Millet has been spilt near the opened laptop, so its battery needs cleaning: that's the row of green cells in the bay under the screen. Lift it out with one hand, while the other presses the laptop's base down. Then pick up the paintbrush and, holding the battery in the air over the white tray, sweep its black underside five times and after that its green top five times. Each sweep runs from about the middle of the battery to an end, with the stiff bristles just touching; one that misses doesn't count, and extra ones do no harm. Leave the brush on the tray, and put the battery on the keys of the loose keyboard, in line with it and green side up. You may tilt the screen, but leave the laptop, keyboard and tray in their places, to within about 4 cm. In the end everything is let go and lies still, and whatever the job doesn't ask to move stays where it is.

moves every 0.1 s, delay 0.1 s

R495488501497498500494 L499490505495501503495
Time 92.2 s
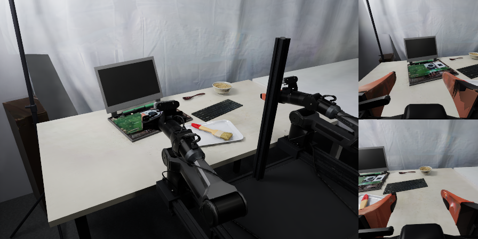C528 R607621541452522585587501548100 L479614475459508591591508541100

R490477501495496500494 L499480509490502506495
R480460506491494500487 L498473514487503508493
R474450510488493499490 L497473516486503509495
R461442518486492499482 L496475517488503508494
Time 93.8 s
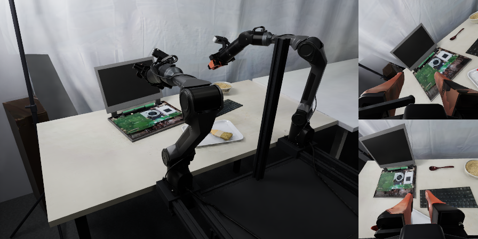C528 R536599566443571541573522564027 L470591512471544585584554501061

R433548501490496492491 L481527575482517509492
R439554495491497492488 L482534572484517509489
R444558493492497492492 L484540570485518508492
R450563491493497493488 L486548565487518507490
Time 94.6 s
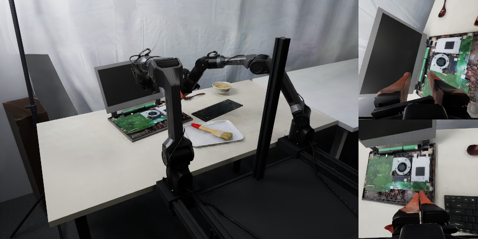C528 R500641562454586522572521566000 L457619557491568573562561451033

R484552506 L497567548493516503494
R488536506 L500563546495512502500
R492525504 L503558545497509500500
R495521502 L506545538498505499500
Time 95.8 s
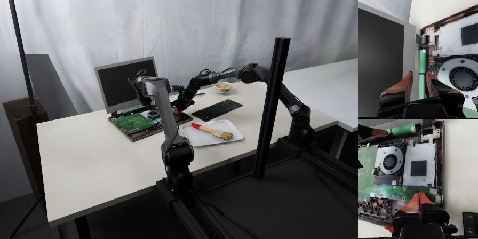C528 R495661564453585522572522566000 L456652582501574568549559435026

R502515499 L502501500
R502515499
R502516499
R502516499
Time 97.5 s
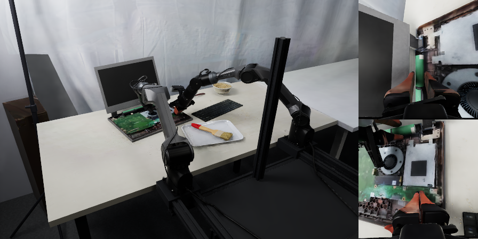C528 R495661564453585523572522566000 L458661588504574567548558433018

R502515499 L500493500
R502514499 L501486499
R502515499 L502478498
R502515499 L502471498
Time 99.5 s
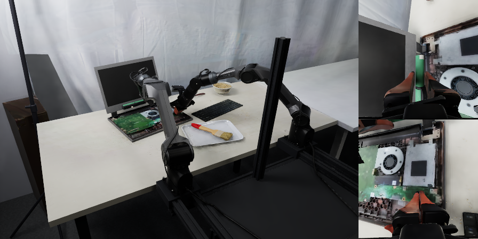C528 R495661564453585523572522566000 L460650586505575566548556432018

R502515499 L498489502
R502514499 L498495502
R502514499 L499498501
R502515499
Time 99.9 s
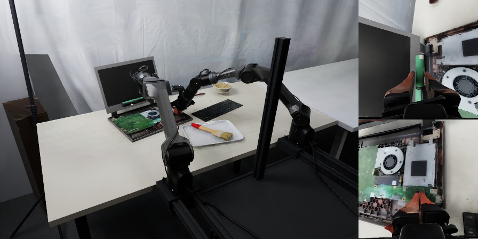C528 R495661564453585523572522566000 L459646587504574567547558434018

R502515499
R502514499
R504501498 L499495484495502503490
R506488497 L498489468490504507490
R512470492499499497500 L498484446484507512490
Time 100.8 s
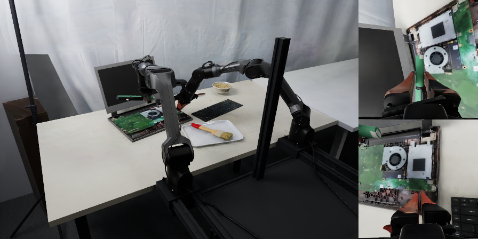C528 R501650560458589520572519567007 L459639564494586551529550419018

R547491448494488483509 L515509438478522523490
R548497445494487482515 L515510443479523524490
R548497445494487482510 L514509446480524524490
R548498447494488482518 L512508449481524524490
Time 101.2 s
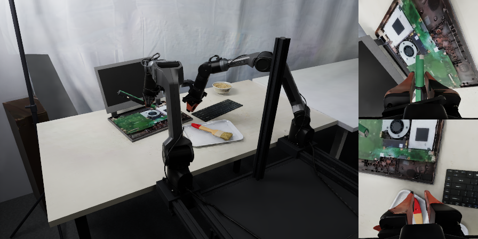C528 R516647544473596509565511575025 L464639545482592535497535406018

R548499448493488482514 L510507452482525524490
R540510458493490481508 L508506454482526523490
R533519466493492481500 L506504457483526523490
R521522480495496484500 L504502460484527523490
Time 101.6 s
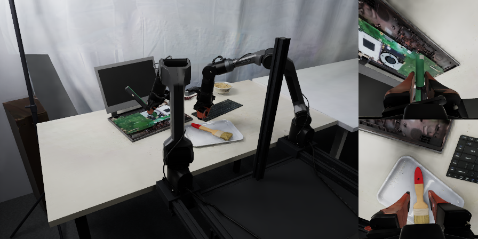C528 R529649528492600500557504582041 L468640529467591525465513407018

R514525489496498487500 L503501461485528522490
R508516495497499492500 L501501464486528522490
R503505498498500496500 L500501466486527521490
R500497499 L500501471488524519490
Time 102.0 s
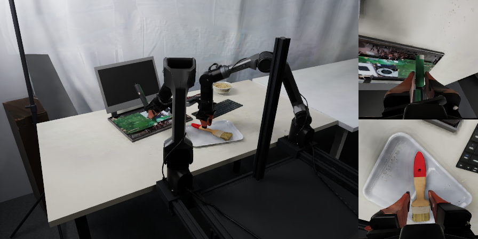C528 R533657524505600497555500583041 L471640517454585525438489422018

R499494500 L499500476489520516490
R500495500 L498500485492513511490
R500495499 L497501492495507506490
R500496499 L496502496496502504490
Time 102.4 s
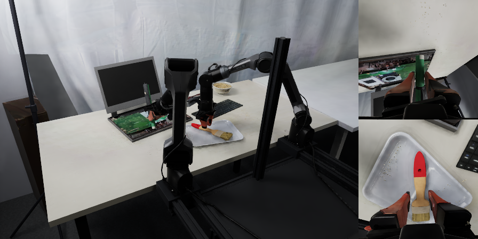C528 R533656524505600496555500583041 L471640510448581528426474437018

R500497500 L496502497497501503490
R500498500 L496502497497500502490
L497502497497500502490
L497503497497500502490
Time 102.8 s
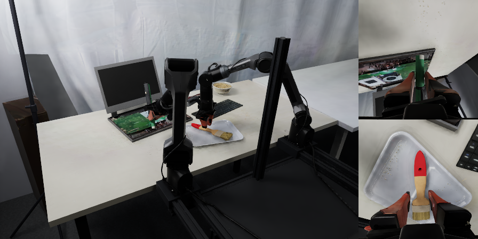C528 R533656524506600496555500583041 L471639510447580529426473439018

L498502497
L498502498
L498503497
L499503497
L499502498
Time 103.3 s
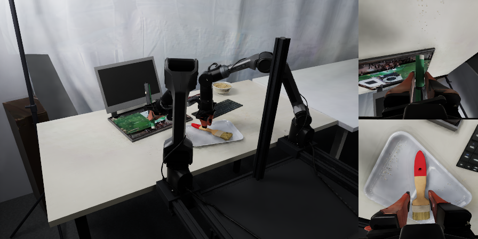C528 R533656524506600496555500583041 L471639510447580529425472440018

L499501498
hold
hold
hold
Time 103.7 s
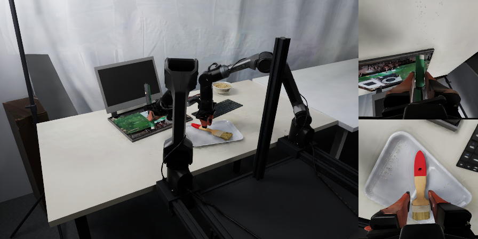C528 R533656524506600496555500583041 L471640510446580528426471440018

R502510500
R505521500
R504527499
R503528499
R502521499499500500493
R502515499499499500493
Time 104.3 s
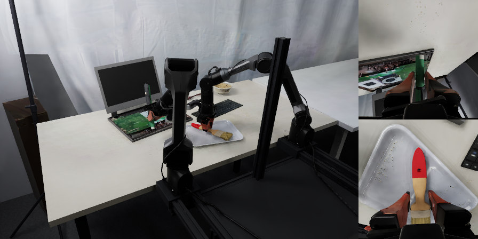C528 R534661524505600496555501583040 L471640510446580527426471440018

R502510499499499499495
R502508500
R503508500
R502507499
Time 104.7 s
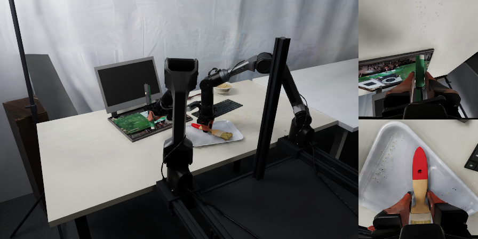C528 R534662524505600495554502584035 L471640510446580527426471440018

R502506499500501499465
R502504499500500500465
R501503499500500500475
R501503500500500500475
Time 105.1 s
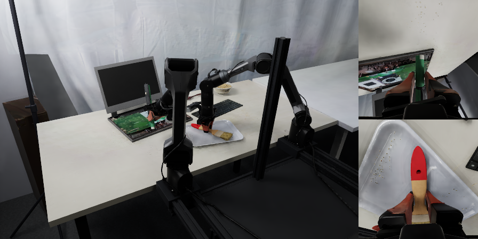C528 R535663524505600495554501584026 L471640510446580527426471440018

R501503500500500499475
R501485502501501502490
R501467505501501505490
R501446518499506512490 L516501505500506500490
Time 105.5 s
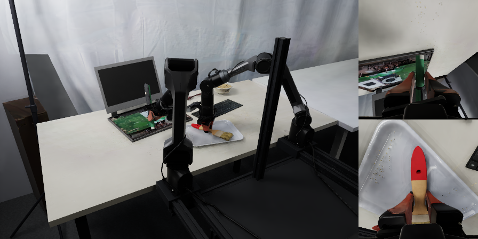C528 R535663524505600495555502584026 L471640510446580527426471440018

R499429530498511520490 L532503510500511500490
R500426541495517525490 L552505513500518500490
R501431545492519528490 L563506514500521499490
R500436546491521529490 L570507511500523499490
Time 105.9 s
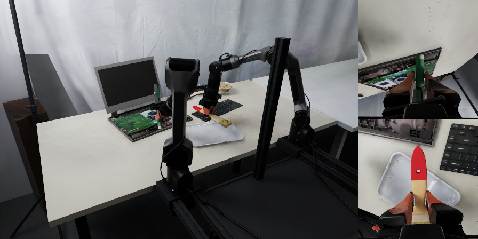C528 R535644534483598492564517575026 L482641512450580534418470451018

R498437546491521530490 L572508508500524499490
R497436546492521530490 L573509502500524498490
R497434546492521531490 L574509498500524498490
R497433546492521531490 L570508492499523498490
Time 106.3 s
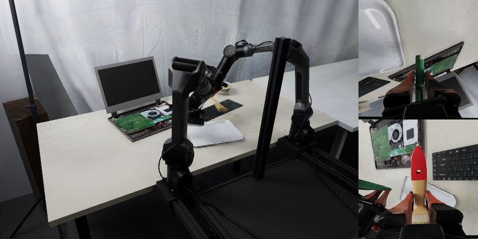C528 R535626550452587490572545553026 L504643514461580545408469475018

R497431547493521531490 L566508489499522498490
R495438541494519530490 L554507488500518498490
R493443537495518529490 L545506488500515498490
R489467517498511520490 L527504493500509498490
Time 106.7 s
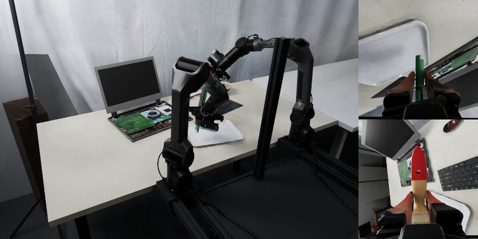C528 R534611565427568498565571528025 L524645510472581552405469498018

R487491500500505512490 L514503497500505499490
R490499493501501505490 L506502500
R493496493502499503490 L504502500
R495489495503499503490 L503502501
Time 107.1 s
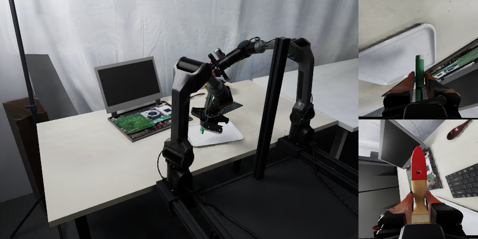C528 R532609567419559503558579521025 L528645509475581553405469503018

R497488497503499503490 L504501501
R498488497503499502490 L503501501
R498487497502498502490 L503501500
R498488497502498502490 L502500500
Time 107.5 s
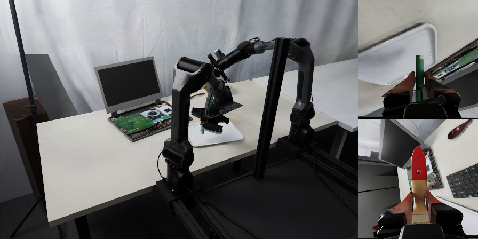C528 R531609567419558504558579521025 L529646509476581553405470503018

R498491498
R498493498
R499496499
R499498499
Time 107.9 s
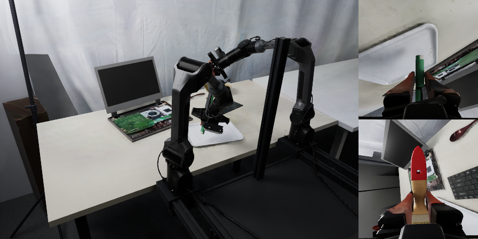C528 R531607567418557505557579523025 L529646509476581554405470503018

hold
hold
hold
R496512492499500500490
R492524483498500500490
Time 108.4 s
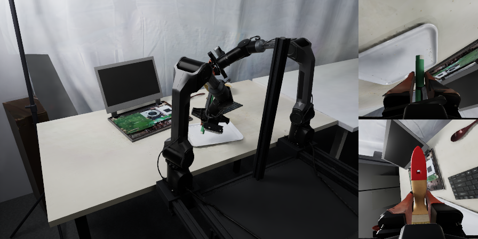C528 R531607567418557504556580523025 L529646509476581554405470503018

R492529480
R494533479498501500490
R495534477
R496535475
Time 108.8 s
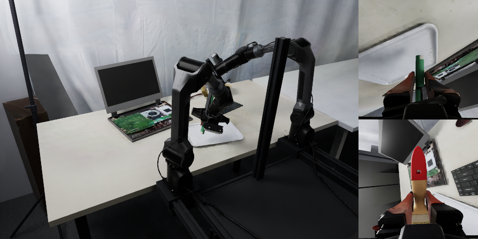C528 R528614559417556500555581522025 L529646509476581554405470503018

R497528481
R499527479
R500529475500501499490
R502532473
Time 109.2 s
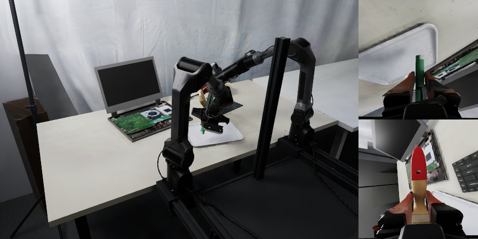C528 R526623551417556501554581522025 L529646509476581554405470503018

R509506494
R517478517
R523457531
R525449536
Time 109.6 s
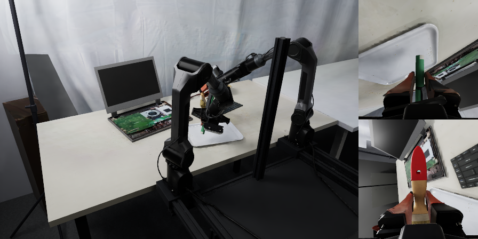C528 R528622550417555502554581522025 L530646509477581554405470504018

R525450535
R525452535499499497490
R510482520499499497490
R494513505498500497490
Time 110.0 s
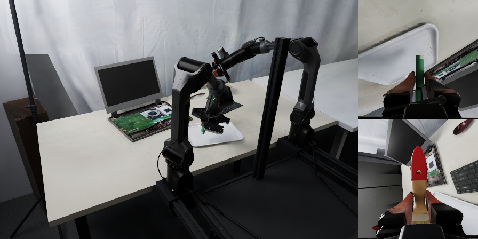C528 R534603562416554502553582523025 L530646509477581554405470504018

R482539496498501497490
R482540496498501497490
R488538490499502498490
R492537482
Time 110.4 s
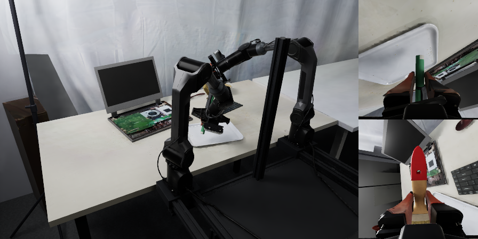C528 R530610560417556500554581523025 L530646509477581554405470504018

R495540476
R497532480
R499529478499501499490
R500528476
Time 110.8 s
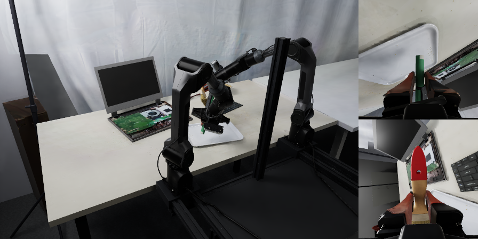C528 R527620552417556500555581522025 L530646509477581554405470504018

R501531472
R508506493
R516479515
R522458530
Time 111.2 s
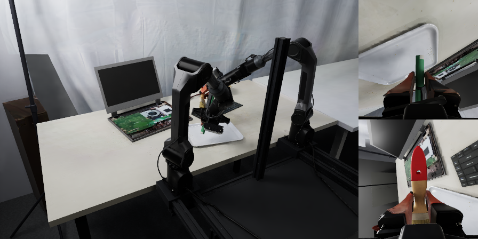C528 R528625547417556501555581522025 L530646509477581554405470504018

R525449536
R526449536499499497490
R526452534499499497490
R510483519499499497490
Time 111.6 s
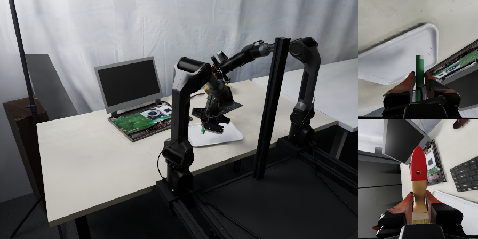C528 R534607559416555501553582522025 L530646509477581554405470504018

R494514505499500497490
R482538496498501497490
R482539497498501497490
R488538490499502498490
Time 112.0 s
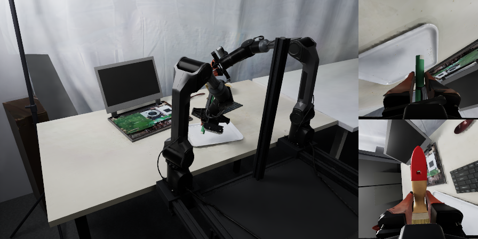C528 R533607561417556499554581523025 L530646509477581554405470504018

R492537482
R494540476
R496531480
R498528478
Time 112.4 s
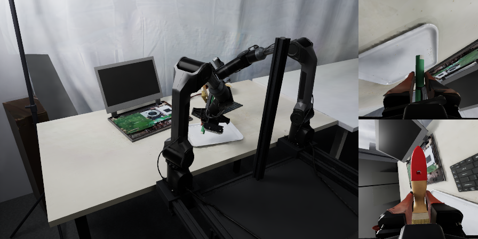C528 R529618554417556499555581522025 L530646509477581554405470504018

R500528476499501500490
R501532473
R509506493
R517479515
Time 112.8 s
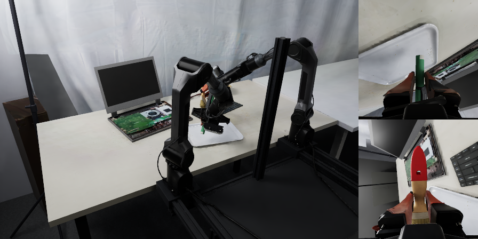C528 R528625547417556500554581522025 L530646509477581554405470504018

R522458529
R524450535500500498490
R525450535500499497490
R526451534499499497490
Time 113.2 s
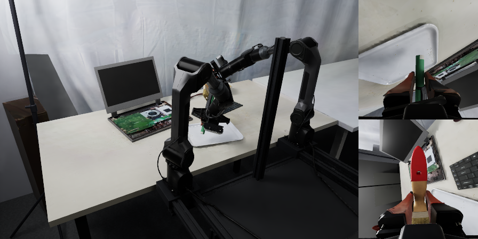C528 R533611556416555501553582522025 L530646509477581554405470504018

R511482520499500497490
R494514505498501497490
R481539496498501497490
R482539497498501497490
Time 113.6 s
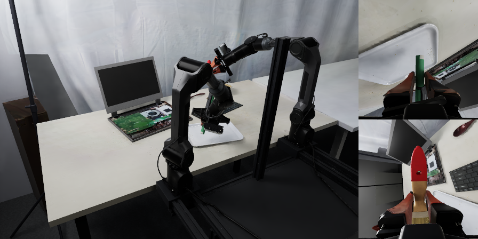C528 R536603561416555500553581524025 L530646509477581554405470504018

R488538490498502498490
R493537482
R495540476
R496531480
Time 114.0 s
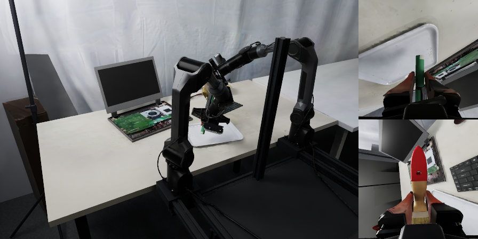C528 R531614556417556499555581522025 L530646509477581554405470504018

R498528479
R499528476
R501532473500501499490
R509507493
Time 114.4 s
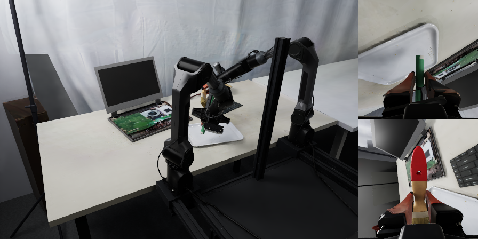C528 R529623548417556500555581522025 L530646509477581554405470504018

R517479515
R522458529
R524449534
R525449535
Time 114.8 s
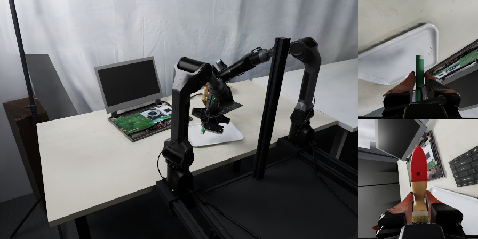C528 R533615552417555500554581522025 L530646509477581554405470504018

R526451534499499497490
R510483520499500497490
R494514505498500497490
R481540497498501497490
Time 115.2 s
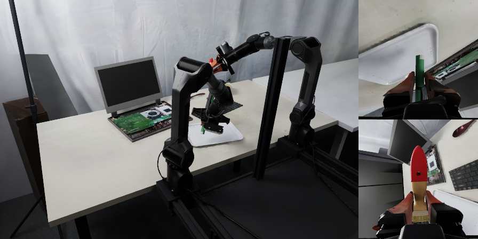C528 R538600562416555500553582523025 L530646509477581554405470504018

R482540497498501497490
R488538490499502498490
R492537482
R494539476
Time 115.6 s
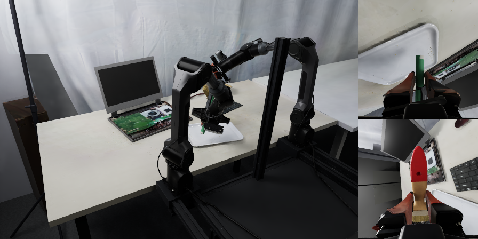C528 R533610558417556498554581523025 L530646509477581554405470504018

R496530480
R499528479
R500529476500501499490
R501533473
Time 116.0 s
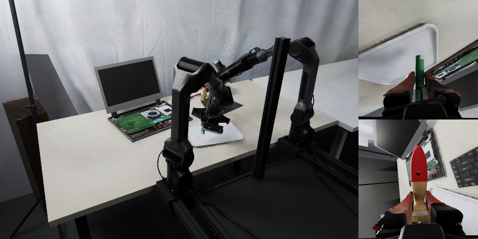C528 R531620550417556498555581522025 L530646509477581554405470504018

R508506493
R516478515
R522457529
R525450535
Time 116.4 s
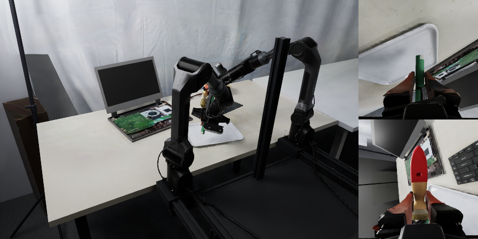C528 R533619549417556500554581522025 L530646509477581554405470504018

R525450535
R526452534498499497490
R510483519498499497490
R494515505498500497490
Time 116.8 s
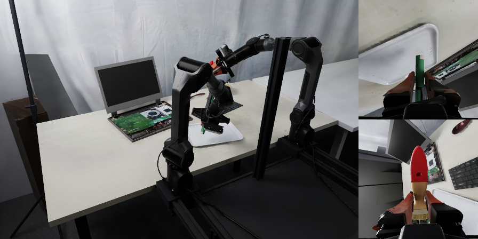C528 R539600561416555499553581524025 L530646509477581554405470504018

R481540497498501497490
R482540498498502497490
R488538491498502498490
R492537482
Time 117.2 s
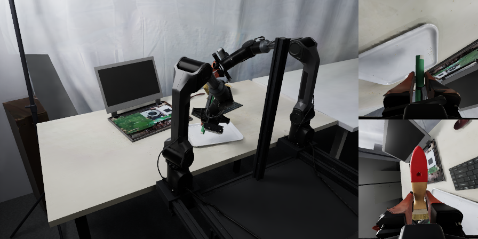C528 R534607559417556497554581523025 L530646509477581554405470504018

R494539476
R496531480
R498528478
R500528476
